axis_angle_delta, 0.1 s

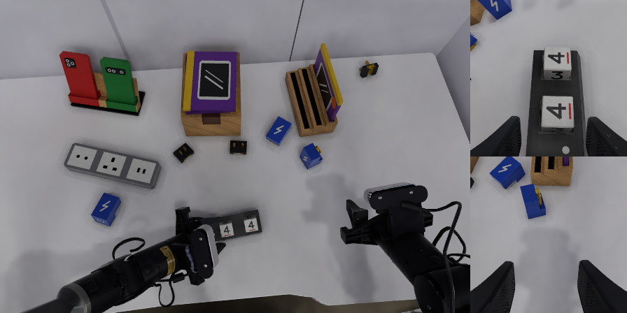R 247 -275 166, 69 9 -72, 12 -99 -1, 47. L 235 -6 55, 40 -66 -64, -89 -13 -43, 47. Camera 100 -34 799, 37 -3 -93, -7 -100 0

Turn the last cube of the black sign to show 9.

right gripper: 4.8
left position: -0.9 0.1 1.0; rotation: 0.97 0.13 -0.23 0.3; gripper: 4.8
